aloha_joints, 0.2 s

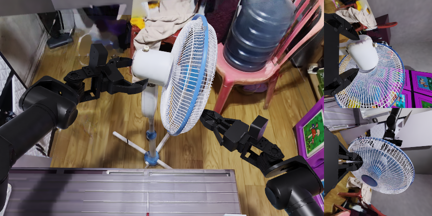R joints -23 -40 30 -85 -41 -1 29, 594 -155 220, 67 73 -9, 74 -68 -1, 0. L joints 94 159 65 -42 96 -11 -34, 729 41 276, 53 -80 -28, -83 -55 0, 94. Camera 163 -8 902, 56 -2 -83, 0 -100 2
[1.634, 2.777, 1.130, -0.725, 1.670, -0.188, -0.596, 1.00, -0.397, -0.699, 0.527, -1.488, -0.721, -0.023, 0.510, 0.00]

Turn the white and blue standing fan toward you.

[1.638, 2.785, 1.134, -0.708, 1.673, -0.191, -0.621, 1.00, -0.384, -0.692, 0.540, -1.537, -0.715, -0.017, 0.484, 0.00]
